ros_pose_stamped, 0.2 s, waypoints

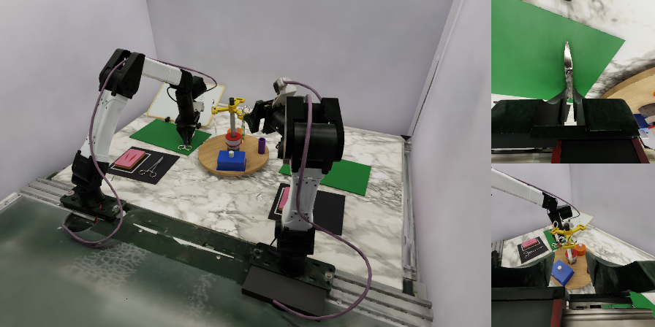R 332 -90 231, 56 82 12, 83 -56 -6, 70. L 413 221 19, 10 1 -99, 19 -98 1, 13. Camera -473 -370 673, 75 29 -59, 37 -93 0
right_pose: {position: {x: 0.3318, y: -0.0903, z: 0.2310}, orientation: {x: -0.598, y: -0.292, z: -0.649, w: 0.369}}
right_gripper: {position: 0.0698}
left_pose: {position: {x: 0.4128, y: 0.2209, z: 0.0185}, orientation: {x: -0.994, y: -0.093, z: -0.051, w: 0.000}}
left_gripper: {position: 0.0131}

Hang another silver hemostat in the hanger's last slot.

right_pose: {position: {x: 0.3371, y: -0.1040, z: 0.2214}, orientation: {x: -0.651, y: -0.201, z: -0.636, w: 0.362}}
right_gripper: {position: 0.0664}
left_pose: {position: {x: 0.4098, y: 0.2254, z: 0.0442}, orientation: {x: -0.987, y: -0.155, z: -0.044, w: 0.008}}
left_gripper: {position: 0.0000}
